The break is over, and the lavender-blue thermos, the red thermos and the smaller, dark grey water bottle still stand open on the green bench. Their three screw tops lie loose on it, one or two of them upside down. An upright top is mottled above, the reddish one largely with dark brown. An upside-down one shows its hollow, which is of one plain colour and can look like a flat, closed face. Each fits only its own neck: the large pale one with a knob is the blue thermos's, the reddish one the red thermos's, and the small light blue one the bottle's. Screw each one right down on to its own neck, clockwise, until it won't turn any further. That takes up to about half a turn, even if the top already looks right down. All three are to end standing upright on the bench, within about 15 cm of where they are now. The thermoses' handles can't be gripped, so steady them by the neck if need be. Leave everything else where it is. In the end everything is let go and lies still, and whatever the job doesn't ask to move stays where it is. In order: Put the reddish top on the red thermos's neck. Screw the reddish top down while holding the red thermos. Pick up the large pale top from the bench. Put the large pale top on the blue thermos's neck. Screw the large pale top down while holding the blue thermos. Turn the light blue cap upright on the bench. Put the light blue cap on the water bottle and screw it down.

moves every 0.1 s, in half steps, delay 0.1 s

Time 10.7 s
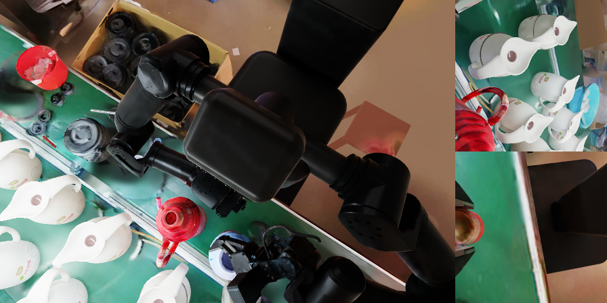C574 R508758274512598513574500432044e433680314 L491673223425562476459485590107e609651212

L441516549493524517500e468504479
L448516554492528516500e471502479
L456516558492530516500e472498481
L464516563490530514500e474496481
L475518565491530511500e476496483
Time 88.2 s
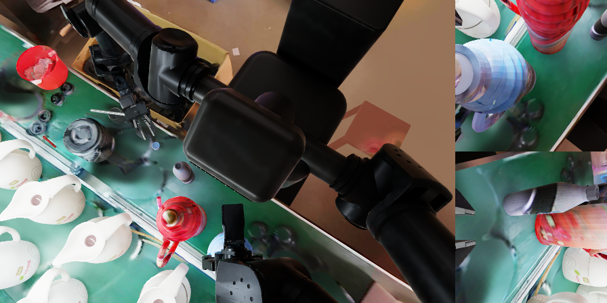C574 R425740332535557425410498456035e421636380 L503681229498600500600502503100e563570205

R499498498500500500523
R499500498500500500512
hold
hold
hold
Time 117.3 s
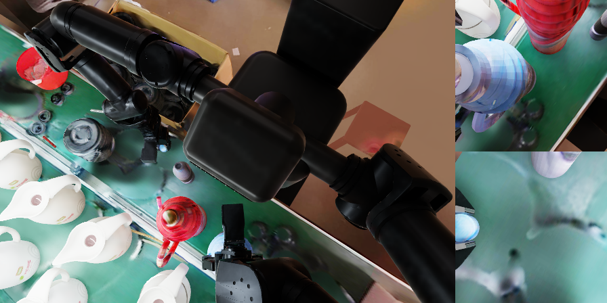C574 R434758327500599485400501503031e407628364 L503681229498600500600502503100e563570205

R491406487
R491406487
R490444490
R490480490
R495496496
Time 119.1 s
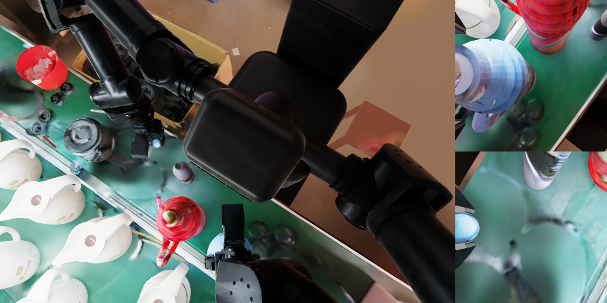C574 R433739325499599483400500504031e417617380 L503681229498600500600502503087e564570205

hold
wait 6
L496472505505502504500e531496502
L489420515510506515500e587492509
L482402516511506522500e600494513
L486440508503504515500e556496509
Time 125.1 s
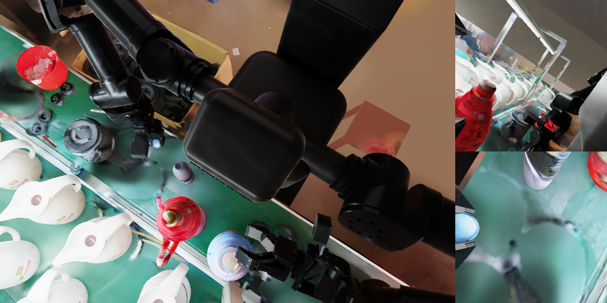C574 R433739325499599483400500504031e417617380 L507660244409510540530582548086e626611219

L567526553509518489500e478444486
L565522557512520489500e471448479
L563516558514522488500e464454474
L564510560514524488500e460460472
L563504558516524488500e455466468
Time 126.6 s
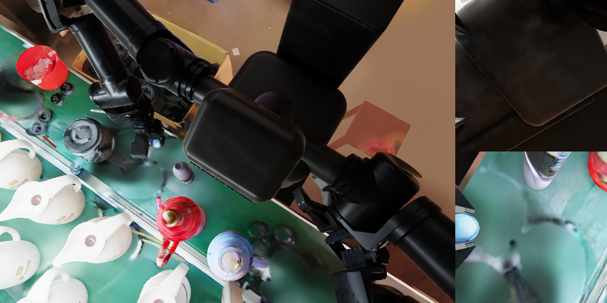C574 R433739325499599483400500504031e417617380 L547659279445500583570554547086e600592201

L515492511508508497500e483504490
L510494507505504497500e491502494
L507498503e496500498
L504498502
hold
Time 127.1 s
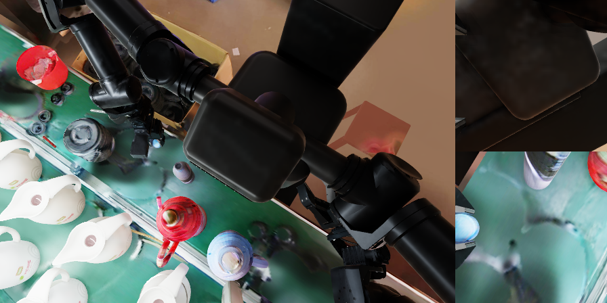C574 R433739325499599483400500504031e417617380 L549658281448497586573551546086e597594199

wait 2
L505508497e504508499
L515528487503496493500e513524498
L528556478502492486500e527542500
L548580474507488478500e540560504
L571598476510486469500e550572511
L597606488512486462500e557576521
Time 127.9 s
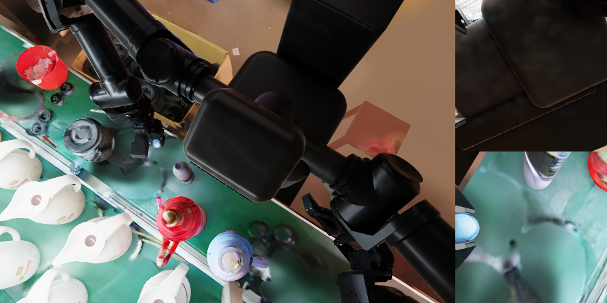C574 R433739325499599483400500504031e417617380 L556670276443500583575542551086e603602200

L619604506514486458500e561576530
L636592526516488454500e563570541
L644572545521490453500e561560548
L643550556520492456500e555550549
L628530559519494462500e546536548
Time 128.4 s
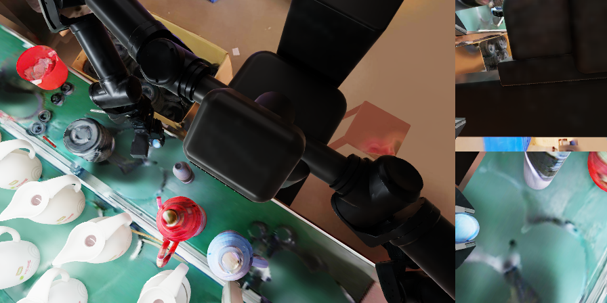C574 R433739325499599483400500504031e417617380 L587693279438512577578506562086e617619208

L601512553517496468500e535524539
L565504537511498480500e520512525
L530498518506498491500e510504510
L509498506
hold
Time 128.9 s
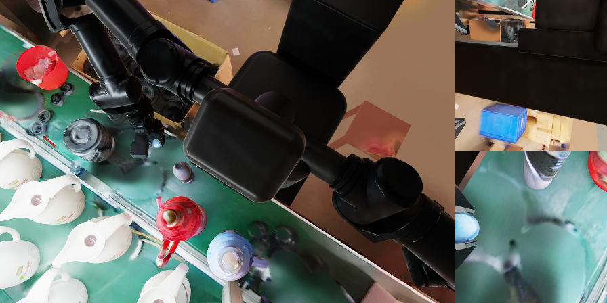C574 R433739325499599483400500504031e417617380 L604696288438516577576486564086e624624216

hold
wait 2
L496506501497498500500e501500502
L483524504490492500500e512502514
L465550510483482500500e527510535
L446570514478470501500e539522558
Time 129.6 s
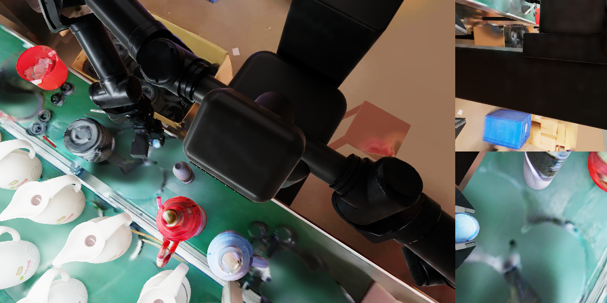C574 R433739325499599483400500504031e417617380 L602700288435520573573490568086e626625219

L422590511476462500500e542536573
L397606507476458500500e539554585
L373614504477456502500e529572597
L346614501481452501500e513592598
L318606496488454504500e491610595
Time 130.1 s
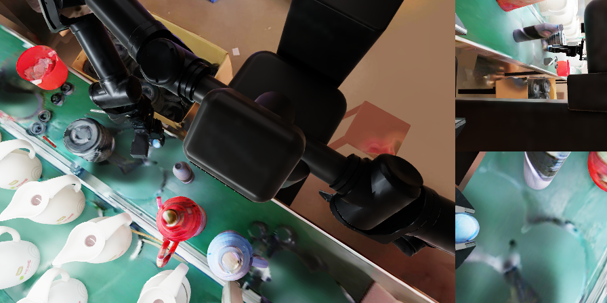C574 R433739325499599483400500504031e417617380 L576727288414533539544507590086e633638238

L292590498496460508500e465624586
L274572499501464512500e440630574
L261546505506472513500e417628559
L258518515511484512500e401618543
L265488525513492515500e390604529
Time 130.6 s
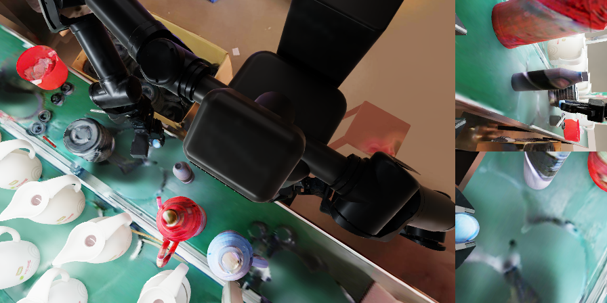C574 R433739325499599483400500504031e417617380 L521747287405530508511509599086e621668258

L283466534512498516500e385588518
L312456543510504515500e391568509
L349452543508508511500e405550501
L393458539506510508500e427532498
L439472528503508505500e457518498
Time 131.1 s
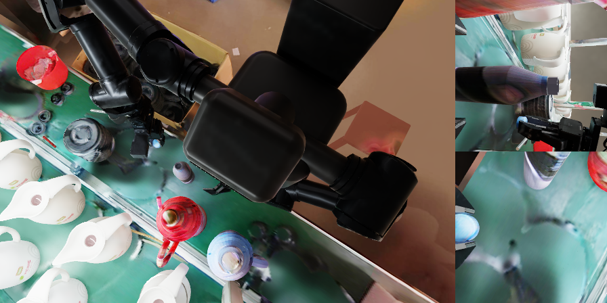C574 R433739325499599483400500504031e417617380 L474740294402519509509501600086e597686262

L477488519e482506498
L498498514
L501498512
L503498510
L503498510
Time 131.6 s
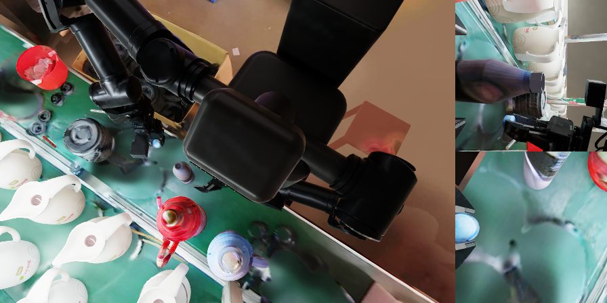C574 R433739325499599483400500504031e417617380 L468737295402518511511500599086e592688262

L503500510
L503500510
L504500512
L504500512
L504500512
L504500512
L504500512
L502500506
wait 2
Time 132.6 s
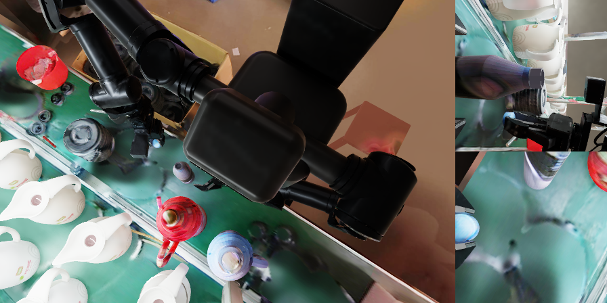C574 R433739325499599483400500504031e417617380 L469737296402518512512500599086e591689262

hold
L471510504e473510510
L417522510e421524524
L400518512e406524527
L442506504e446512514
L484504499
hold
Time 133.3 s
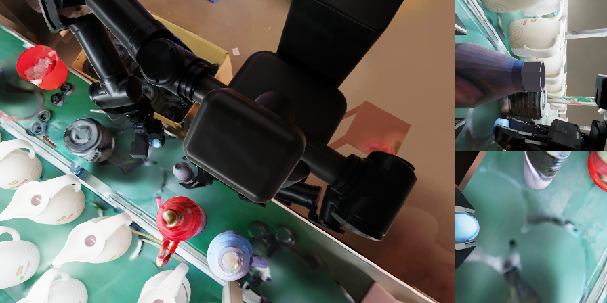C574 R433739325499599483400500504031e417617380 L454740299402518512512500599086e579692266

hold
hold
L500500500501500502460
L500500500501500502460
L499500498500500500460
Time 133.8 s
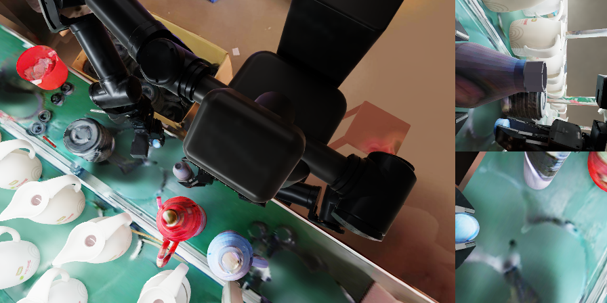C574 R433739325499599483400500504031e417617380 L454740299402517512512500599067e579692266

L499500498500500500460
L499500498500500500460
L499500498500500500460
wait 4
R497500490497498500490e500500500
R491498467489496498490e498502497
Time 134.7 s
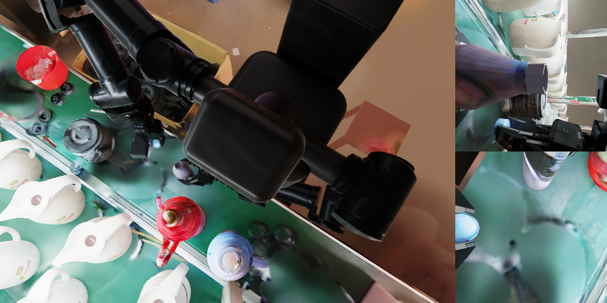C574 R433739324499598482400500504031e417617379 L454740299402517512512500599058e579692266

R482494437477490499490e495506493
R477488409468482500490e491508491
R478478386462474498490e489512488
R484464374458464496490e487514485
R494450374456454497490e486514483
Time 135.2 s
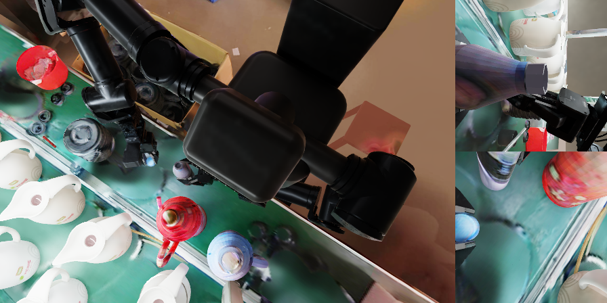C574 R429735303507590458401501487031e416618378 L454740299402517512512500599058e579692266

R507440382456444500490e484512482
R521436402460436502490e482512478
R533438430468430503490e484512477
R539444458473426507490e484510477
R537456483480424509490e484508477
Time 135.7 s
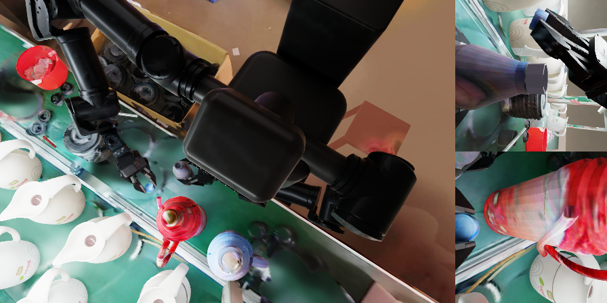C574 R435720280539572442425489435031e412621373 L454740299402517512512500599058e579692266

R529474509488426514490e485508479
R517486524493432517490e486506480
R505494535500440517490e488504484
R497500534502450516490e490502485
R491502526502464513490e492502489
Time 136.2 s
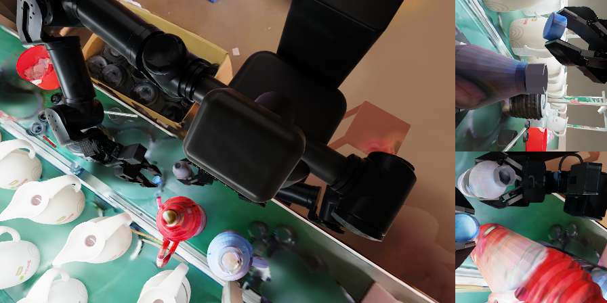C574 R442715286559575470480478405031e409622369 L454740299402517512512500599058e579692266

R494502516501480509490e495500493
R496500505500492503490e498500497
hold
hold
hold
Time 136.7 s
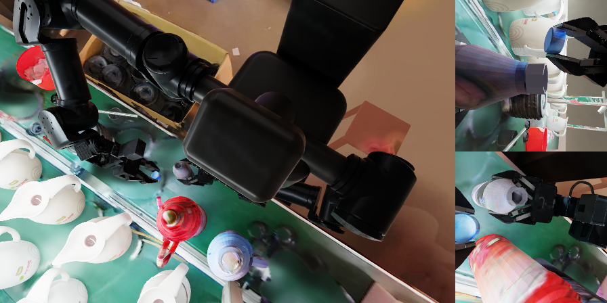C574 R440715289559578478494478403031e408622367 L454740299402517512512500599058e579692266

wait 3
R508498497498494501490e495500493
R529492492496478501490e488502479
R561484489491458501490e477506457
R586476493487436502490e469506436
R602470501482418503490e463506413
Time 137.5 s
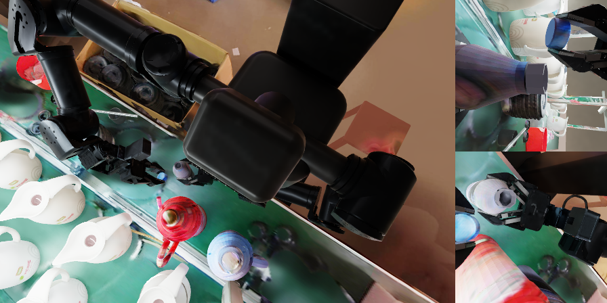C574 R449713288562578489516474405031e405623360 L454740299402517512512500599058e579692266

R600468510479406505490e462504395
R593470527477394509490e468502378
R576476542475384510490e475498368
R554480548472380512490e486494360
R528488544472380515490e500490355
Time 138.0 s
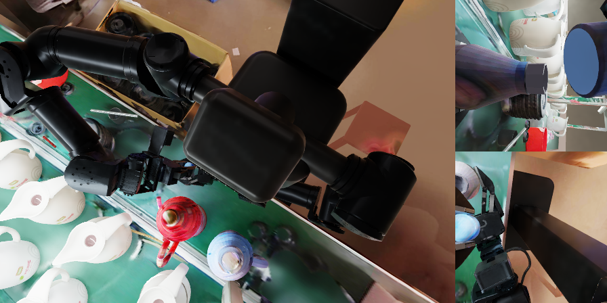C574 R470707296546584527586465463031e398624333 L454740299402517512512500599058e579692266

R506492533470380516490e514486358
R489496515468384518490e526484364
R480496499470392516490e536482374
R480496485472402515490e542482389
R483494473474416511490e543482406
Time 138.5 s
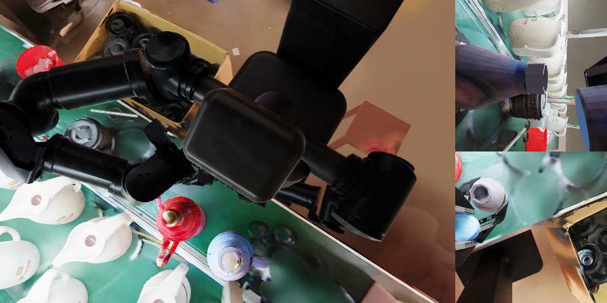C574 R468706301499596526576484563031e402620300 L454740299402517512512500599058e579692266

R489494471479432508490e540484428
R493494473483450507490e533488447
R498496484491470504490e521494468
R503498493496488501490e510498486
R503498498
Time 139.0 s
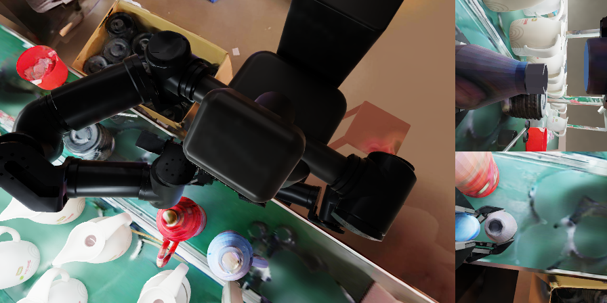C574 R465706295484598508539499592031e410617285 L454740299402517512512500599058e579692266

hold
hold
hold
R488510504e488510518
R460530516e468530555
R455536530e463536568
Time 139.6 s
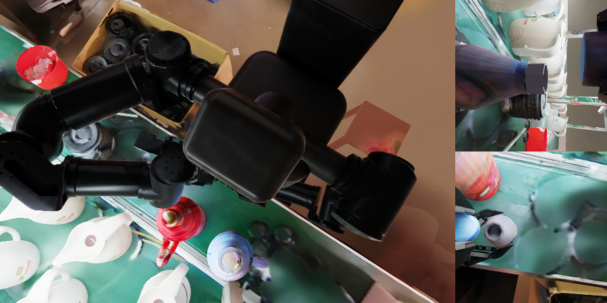C574 R463707295483598505537502593031e409618286 L454740299402517512512500599058e579692266

R480520527506504498490e479522539
R498506514
hold
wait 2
R500504503
R500504503
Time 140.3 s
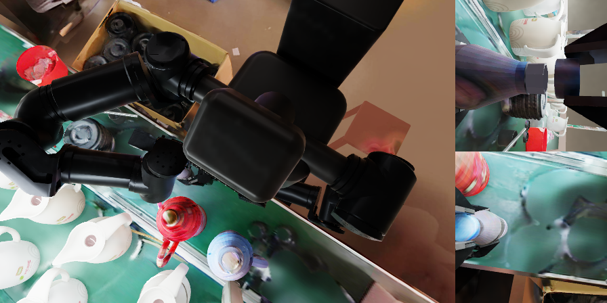C574 R459711298484598507538500592031e405622293 L454740299402517512512500599058e579692266

R500506503
R498510501e503490490
R500510503e505486489
R497506500
R498508501
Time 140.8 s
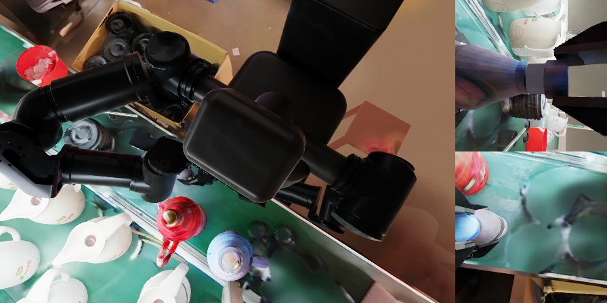C574 R459712298484599507539499592031e405621293 L454740299402517512512500599058e579692266

R498510501
R500510503e505494489
R500510503e506490488
R498508501
R500500500
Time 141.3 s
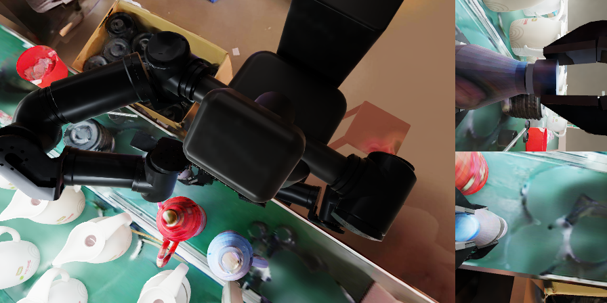C574 R459714298484599507539500592031e406621291 L454740299402517512512500599058e579692266

hold
hold
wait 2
R500504500500518500505
R500508500500534500500
R500508500500542500500
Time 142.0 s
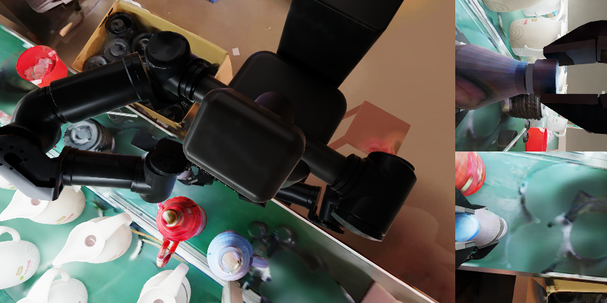C574 R459715298485598508545500589032e405620292 L454740299402517512512500599058e579692266

R498508501500542500500
R498506501500542500500
R498506501500542500500
R498506501500542500500
R498506501500542500500
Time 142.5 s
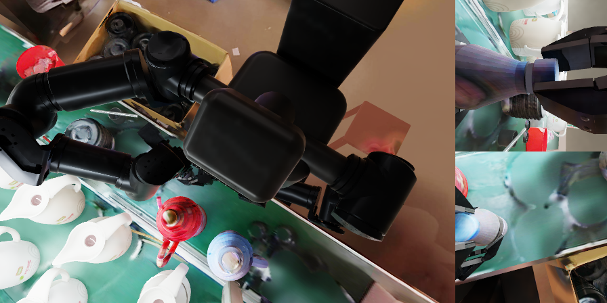C574 R459715298489598513574500567032e401620301 L454740299402517512512500599058e579692266

R498506501500542500500
R498506501500542500500
R498506504500542500500
R498506504502542499500
R500506503502542499500
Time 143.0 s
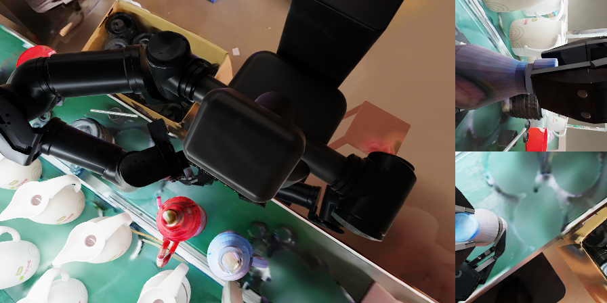C574 R459716297495599516595500532032e398621313 L454740299402517512512500599058e579692266

R500508503500542500500
R500508503500542500500
R499506506502542499500
R499504506502542499500
R501504504500542500500
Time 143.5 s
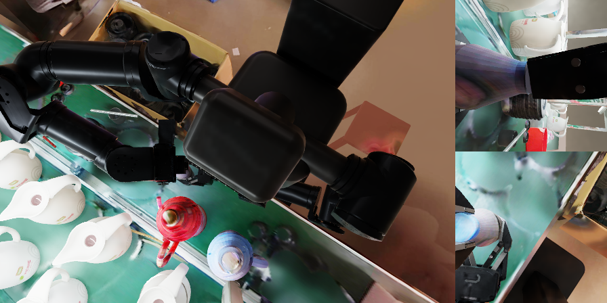C574 R458717297501599517600500498032e397622324 L454740298402517512512500599058e579692266

R502504506500540500500
R502504506502540499500
R502502506502540499500
R502502506500540500500
R502502506499540498500
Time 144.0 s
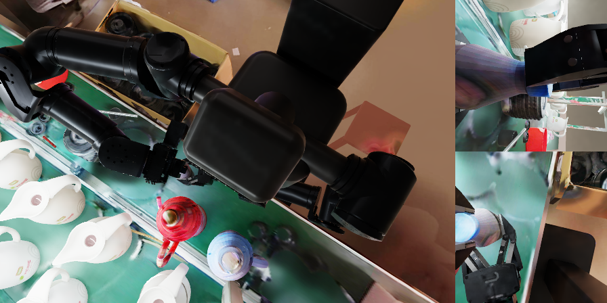C574 R458718297506599515592500462032e397624336 L454740298402517512512500599058e579692266

R503500505500540497500
R503502505502540499500
R503502505502540499500
R503502505500540497500
R503502505500540497500
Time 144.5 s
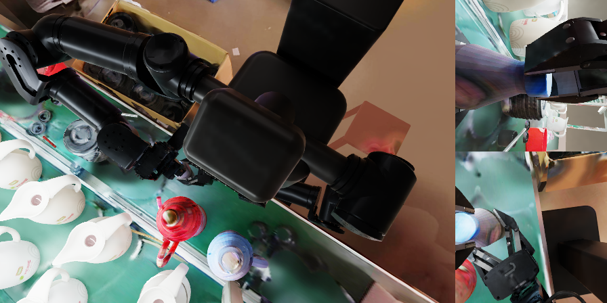C574 R458718297511599512572500431032e399625347 L454740298402517512512500599058e579692266

R503504505500540497500
R505504504500540500500
R505502504500524500500
R506502505500506497500
R506502505
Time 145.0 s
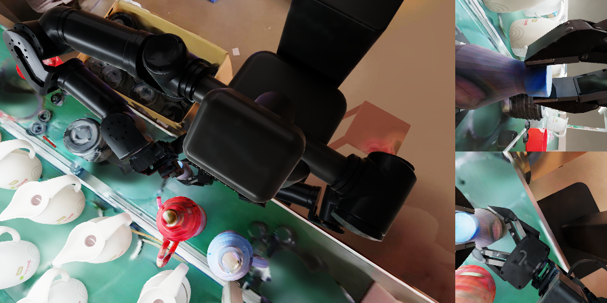C574 R458718297514599508550500413032e401626353 L454740298402517512512500599058e579692266

R506502505
R505502504
R505502504
R505502504
R505502504
R503500505500516497490
R502498506500534497490
R502498506499540498490
R503498505500538500490
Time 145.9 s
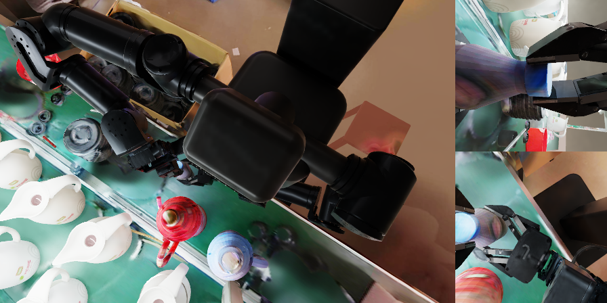C574 R457718297516599505536499407032e402626355 L454740298402517512512500599058e579692266

R503498505502538499490
R505500504500538497490
R505500504500538500490
R500500500500500500490
R500500500500500500490
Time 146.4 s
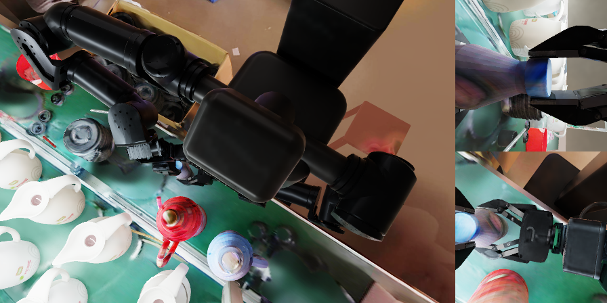C574 R457718298516599500506500400032e403627357 L454740298402517512512500599058e579692266

R497498500500512500490
hold
hold
hold
R500498500500514500490
R500498500500526500490
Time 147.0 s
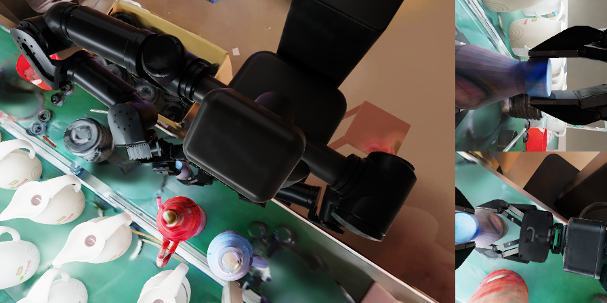C574 R457718298517599500501500400032e403627357 L454740298402517512512500599058e579692266

R501500502500530500490
R501500502498530501490
R503500500500528500490
R503500500500528500490
R502498499500516500490
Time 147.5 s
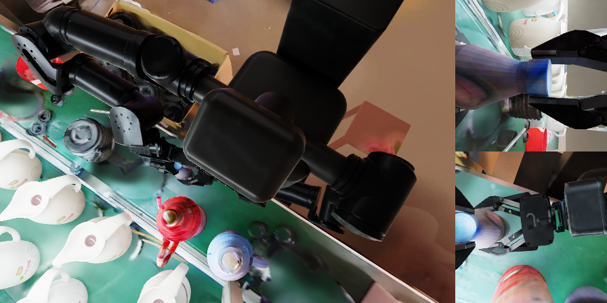C574 R457718298516599495473500404032e402628355 L454740299402517512512500599058e579692266

hold
hold
hold
R502500499500500500534 L500500500500498500529
R502500499500500500534 L500500500500498500529
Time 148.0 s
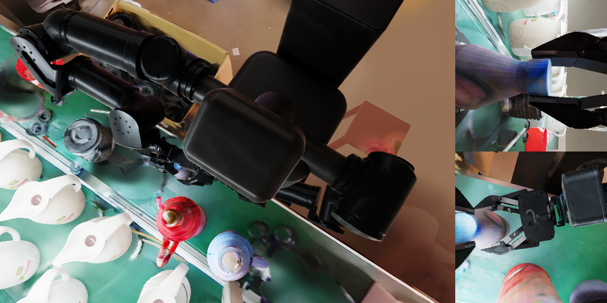C574 R457718298515599495468500405035e402629353 L454740298402517512512500599059e579692266

R503500500499500498525 L501500502500500500525
R503500500499500498508 L501500502500502500508
hold
hold
hold
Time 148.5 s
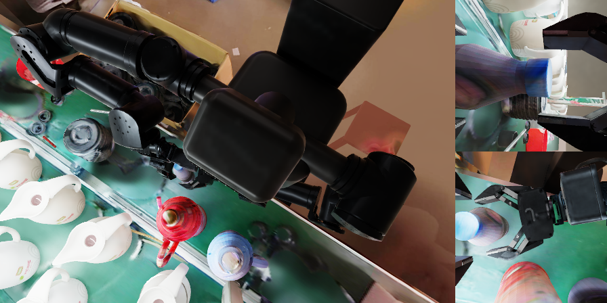C574 R457718298516599494468499405064e402628354 L454740298402517512512500599086e579692266

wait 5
R454512515513510508500e500496500
R378522542535530522500e500484507
R360514541536538526500e503482510
R422500511513522515500e502490506
R479496495501504504500
R497498495
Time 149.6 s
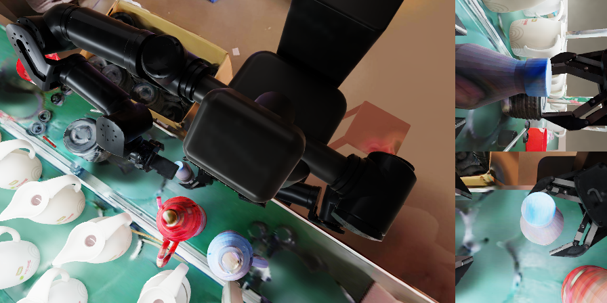C574 R438721306505599513450514414064e402626355 L454740298402517512512500599086e579692266

R497498495
R498498497
R498498497
hold
R499498496
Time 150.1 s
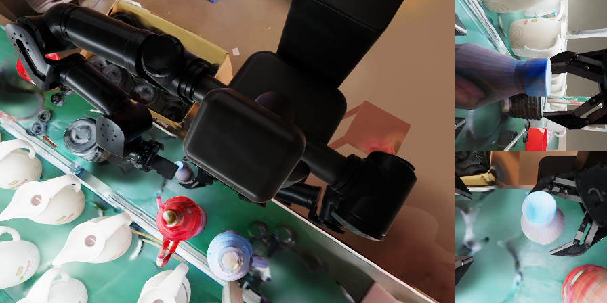C574 R437721306504599513451513414064e402626355 L454740298402517512512500599086e579692266

hold
R499500496
R499500496
hold
hold
